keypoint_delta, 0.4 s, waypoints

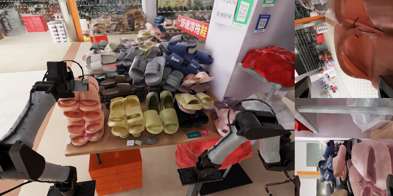R 627 600 536, 20 0 98, 4 100 0, 98. L -398 393 669, -30 42 86, -1 90 -44, 75. Camera 711, 0 58 81, 100 0 0

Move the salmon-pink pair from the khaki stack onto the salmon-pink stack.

R500500500500496500501505500 L510453463496507505490458505
